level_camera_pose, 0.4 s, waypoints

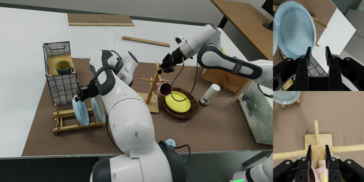R 255 655 769, -52 85 2, 5 1 100, 26. L -146 728 559, -63 76 -14, -60 -60 -53, 33. Camera 966, 14 74 66, 98 -18 0
R564664442448585502505501600026 L464682390437576486440440447033

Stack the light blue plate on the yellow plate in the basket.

R566671442452588500504502600000 L467684388434574492435438456033
